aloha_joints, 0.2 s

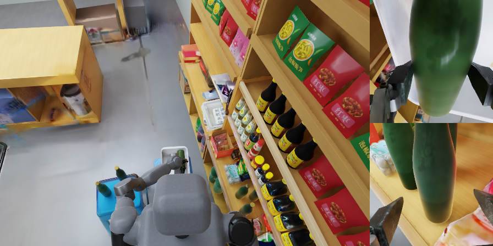R joints -124 70 27 101 30 31 28, 148 -414 117, 79 -42 -45, -47 -88 0, 88. L joints 21 -77 42 -64 79 -23 46, 556 -10 46, 40 -17 -90, -6 98 -20, 60. Camera -122 7 1573, 56 -3 -82, -3 -100 2
[0.359, -1.344, 0.741, -1.123, 1.386, -0.405, 0.808, 0.68, -2.156, 1.223, 0.463, 1.766, 0.516, 0.549, 0.490, 1.00]

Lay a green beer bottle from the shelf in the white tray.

[0.365, -1.367, 0.776, -1.034, 1.395, -0.380, 0.712, 0.47, -2.099, 1.223, 0.478, 1.716, 0.526, 0.547, 0.454, 1.00]
